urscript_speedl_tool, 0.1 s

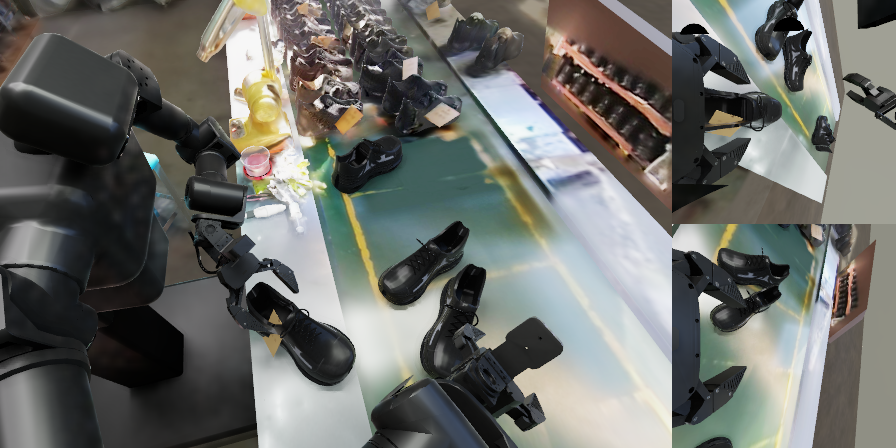R 295 631 140, 58 74 34, 51 0 -86, 107. L -115 740 270, 67 58 -47, -57 -1 -82, 102. Camera 864, 0 82 57, 100 0 0

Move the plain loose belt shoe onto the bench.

speedl(in_tool([0.000, 0.000, 0.000, 0.00, 0.00, 0.00]), a=5) # right
rq_move(0) # right
speedl(in_tool([0.147, 0.006, -0.133, 0.00, 0.00, 0.00]), a=5) # left
rq_move(0) # left
